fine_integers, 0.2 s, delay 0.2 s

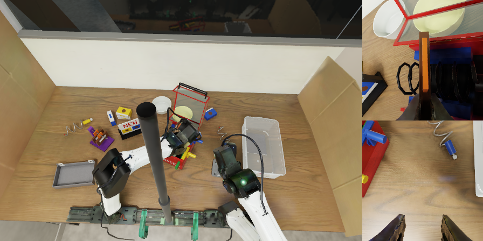R 189 -212 221, 57 -3 -82, -6 -100 0, 33. L 363 -7 150, 73 14 -67, -26 -85 -46, 9. Camera -112 -36 1008, 54 0 -84, 3 -100 2
18854,-21220,22149,29814,-921,9294,3341,36329,-701,14979,-25239,6120,-10536,891

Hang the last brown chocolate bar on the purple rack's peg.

18854,-21200,22133,29819,-903,9265,3412,35211,4002,17739,-26028,6085,-11442,0
